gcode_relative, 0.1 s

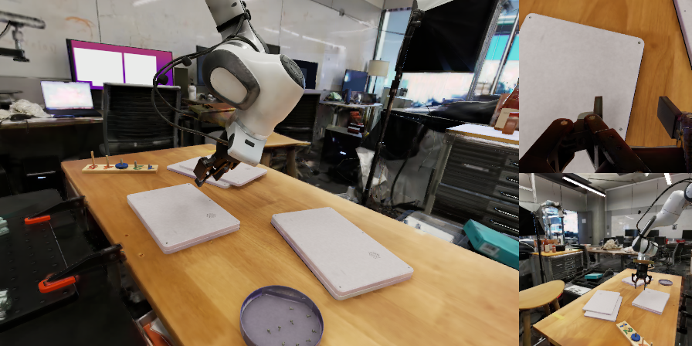R 471 -8 75, -10 61 -79, 99 17 1, 52. Camera 107 -541 333, 67 66 -34, 72 -69 8

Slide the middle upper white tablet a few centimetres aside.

G91 G1 X-1.3 Y-17.3 Z-2.8 A-4.5 B-1.4 C4.0 S52.5
